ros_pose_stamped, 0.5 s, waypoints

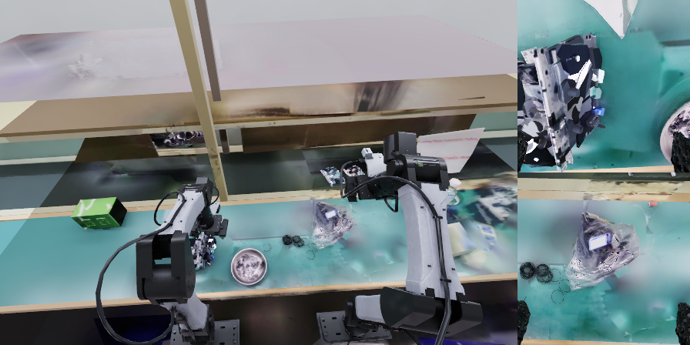R 279 -272 326, 49 1 -87, -1 -100 -1, 94. L 291 221 110, 0 1 -100, -12 -99 -1, 93. Camera -118 49 854, 69 -3 -72, -6 -100 -3
right_pose: {position: {x: 0.2794, y: -0.2717, z: 0.3257}, orientation: {x: -0.967, y: 0.004, z: -0.254, w: 0.005}}
right_gripper: {position: 0.0940}
left_pose: {position: {x: 0.2914, y: 0.2211, z: 0.1101}, orientation: {x: -0.998, y: 0.058, z: 0.000, w: 0.005}}
left_gripper: {position: 0.0930}

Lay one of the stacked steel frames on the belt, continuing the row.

right_pose: {position: {x: 0.2794, y: -0.2716, z: 0.3258}, orientation: {x: -0.967, y: 0.004, z: -0.254, w: 0.006}}
left_pose: {position: {x: 0.2906, y: 0.2298, z: 0.0755}, orientation: {x: -0.999, y: 0.045, z: 0.000, w: -0.004}}
left_gripper: {position: 0.0940}
